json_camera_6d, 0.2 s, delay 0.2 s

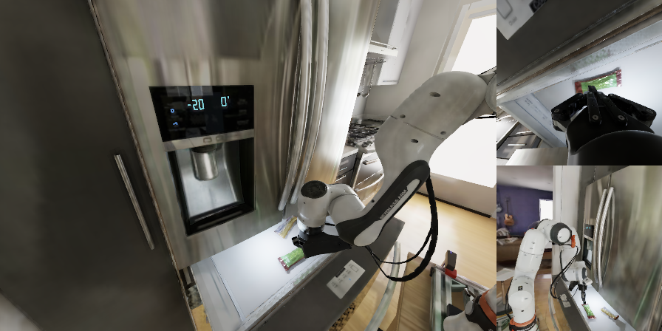R 244 339 678, 16 79 59, -98 21 -2, 0. Camera 514, -3 -91 -41
{"arm": {"position": [0.244, 0.339, 0.678], "rotation": [0.142, 0.578, -0.804, -0.977, 0.210, -0.022], "gripper": 0.000}}

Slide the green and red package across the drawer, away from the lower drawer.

{"arm": {"position": [0.227, 0.361, 0.709], "rotation": [0.106, 0.583, -0.805, -0.985, 0.174, -0.004], "gripper": 0.000}}
